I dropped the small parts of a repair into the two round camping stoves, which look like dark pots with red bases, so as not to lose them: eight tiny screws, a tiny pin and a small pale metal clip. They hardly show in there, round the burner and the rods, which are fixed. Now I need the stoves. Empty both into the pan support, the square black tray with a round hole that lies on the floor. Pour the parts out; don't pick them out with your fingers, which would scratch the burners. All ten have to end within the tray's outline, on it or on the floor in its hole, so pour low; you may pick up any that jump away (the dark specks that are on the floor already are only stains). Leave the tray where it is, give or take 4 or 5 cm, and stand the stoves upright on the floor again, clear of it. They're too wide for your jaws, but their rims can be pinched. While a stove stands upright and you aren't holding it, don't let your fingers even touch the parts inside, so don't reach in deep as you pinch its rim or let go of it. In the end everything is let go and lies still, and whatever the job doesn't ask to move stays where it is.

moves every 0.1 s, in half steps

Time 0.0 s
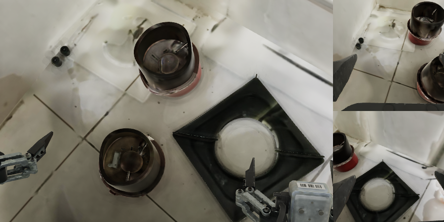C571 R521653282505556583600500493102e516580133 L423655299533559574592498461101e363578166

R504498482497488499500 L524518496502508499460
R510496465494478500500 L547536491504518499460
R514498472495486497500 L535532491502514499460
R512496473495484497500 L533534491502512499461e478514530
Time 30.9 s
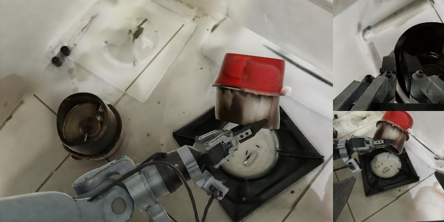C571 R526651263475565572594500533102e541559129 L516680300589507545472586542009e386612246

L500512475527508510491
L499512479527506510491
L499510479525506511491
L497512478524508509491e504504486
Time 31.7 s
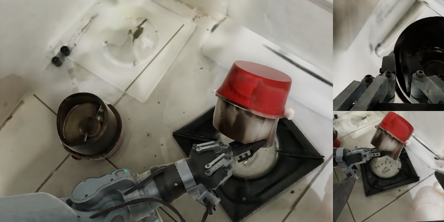C571 R526651263475565572594500533102e541559129 L515684294592505540466564569009e387613245

L494502487516504505491e501504483
L491504486523506507491e498504480
L489500491524504509491
L489498491524504509491
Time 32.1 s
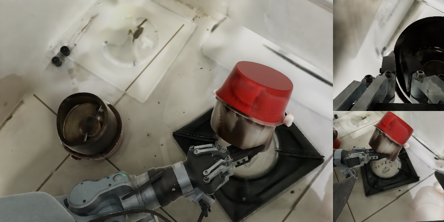C571 R526651263475565572594500533102e541559129 L514685292593506537465552578009e387613244

L493494492516504503491
L499496492e498502488
L501498496e500502487
hold
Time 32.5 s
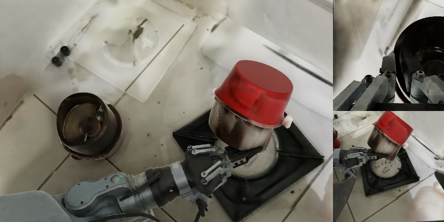C571 R526651263475565572594500533102e541559129 L513684292593505536466546582009e386613243

L499498496
L499498496
L499498496
L499500496
hold
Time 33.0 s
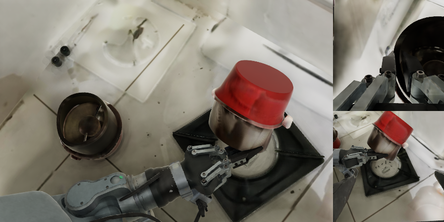C571 R526651263475565572594500533102e541559129 L513684292593504536466546582009e386613243

hold
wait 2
L504502505484496495491
L510502511469492489491
L512494517465490484491
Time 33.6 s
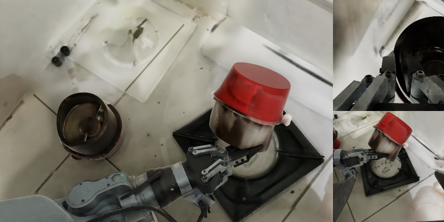C571 R526651263475565572594500533102e541559129 L514685293592505539466559573009e387613241

L513488519465492484491e512506473
L506486525464492487491e504504473
L506478530463490485491
L508472529467490482491
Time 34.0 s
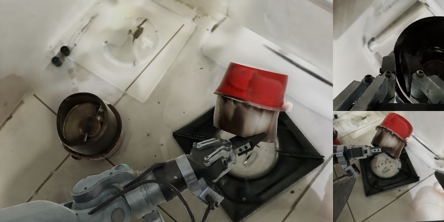C571 R526651263475565572594500533102e541559129 L515683297590507543469579552009e388614237

L505476528467490483491
L503480528465490484491
L504480530465490482491
L499482534465490484491e494498506
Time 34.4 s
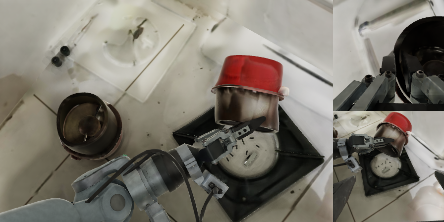C571 R526651263475565572594500533102e541559129 L515680303587508548476593527009e387614235

L500482532465490484491e492498509
L501474529467492483491
L499470530467492482491
L494464534467490482491
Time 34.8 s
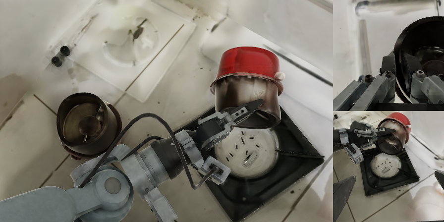C571 R526651263475565572594500533102e541559129 L514677309585512552486599501009e385614235

L490464535467490483491
L487462538469490483491
L482462542468488481491e478494503
L473466545467488482491e474494504
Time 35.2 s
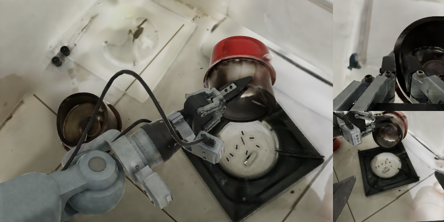C571 R526651263475565572594500533102e541559129 L511672316581515556497598478009e382613234

L470468542467490483491
L466466545469488483491
L462468544469488483491
L456472544468488481491
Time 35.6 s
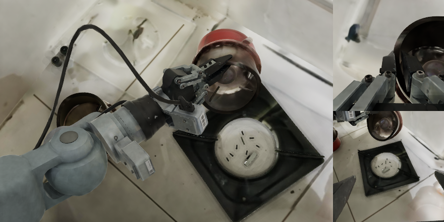C571 R526651263475565572594500533102e541559129 L502668326578522559512587453009e377612232

L453474543468486481491
L451478544469486483491
L452480541469486483491e478492499
L449482544472484484491
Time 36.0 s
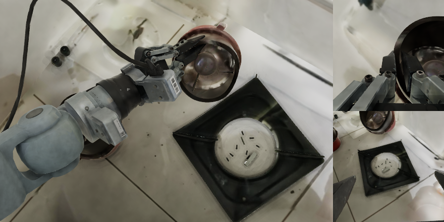C571 R526651263475565572594500533102e541559129 L491666334574528562527571435009e373611230

L451488542472486484491
L452490539471484482491
L450494540472482484491
L455498536471484482491
